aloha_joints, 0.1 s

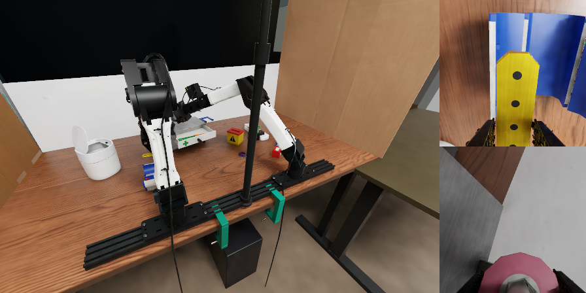R joints 29 135 110 -2 -21 -99, 549 121 176, 55 72 -42, 27 33 91, 43. L joints 3 92 71 -69 1 97, 282 262 139, 0 0 -100, -100 8 0, 22. Camera -386 284 528, 77 -37 -51, -43 -90 0
[0.045, 1.614, 1.242, -1.199, 0.015, 1.697, 0.23, 0.507, 2.350, 1.924, -0.027, -0.372, -1.731, 0.45]

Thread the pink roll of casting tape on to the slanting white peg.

[0.045, 1.614, 1.242, -1.199, 0.015, 1.697, 0.16, 0.507, 2.350, 1.924, -0.027, -0.372, -1.731, 0.37]
